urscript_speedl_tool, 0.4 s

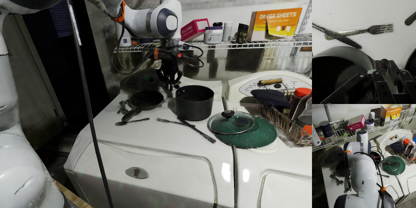R 43 302 659, -5 99 -9, -87 0 50, 15. Camera 460, -3 50 86, 100 6 0

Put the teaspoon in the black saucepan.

speedl(in_tool([-0.031, -0.118, -0.004, 0.00, 0.06, 0.00]), a=5)
rq_move(255)
